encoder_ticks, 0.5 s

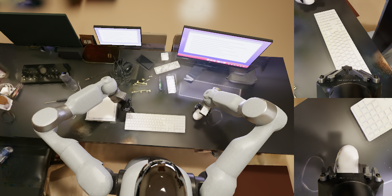R joints 55 62 -138 97 11 17 -29, 445 -314 64, 1 0 -100, 53 85 0, 62. L joints -30 -35 87 -94 -36 3 65, 407 146 134, -21 -46 -86, -91 42 0, 0. Camera 59 35 1282, 37 2 -93, 5 -100 -1
2679,2759,474,3146,2176,2246,1719,62,1710,1644,3034,982,1639,2081,2792,0

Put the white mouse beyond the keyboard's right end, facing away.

2704,2717,453,3302,1802,2273,1824,49,1710,1644,3034,982,1639,2081,2792,0
